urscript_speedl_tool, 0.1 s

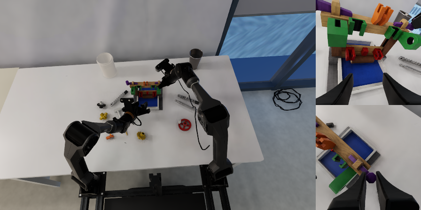R 21 812 606, -34 87 36, 71 -1 70, 16. L -114 890 507, 38 46 80, 91 -32 -25, 50. Camera 979, -2 87 49, 100 3 0

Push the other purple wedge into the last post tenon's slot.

speedl(in_tool([0.006, -0.018, 0.003, 0.03, 0.02, -0.04]), a=5) # right
rq_move(177) # right
speedl(in_tool([0.000, 0.000, 0.000, 0.00, 0.00, 0.00]), a=5) # left
rq_move(127) # left
